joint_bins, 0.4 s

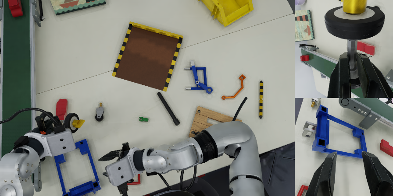R joints -66 -35 64 -33 45 46 -2, 221 102 112, 23 82 -52, 92 0 40, 32. L joints -53 83 -28 -9 -10 6 -58, 348 179 185, 60 -42 -68, -72 9 -69, 10. Camera 78 37 947, 32 -11 -94, -33 -94 0

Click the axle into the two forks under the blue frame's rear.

136 131 117 154 157 118 161 104 129 128 129 129 128 126 128 0
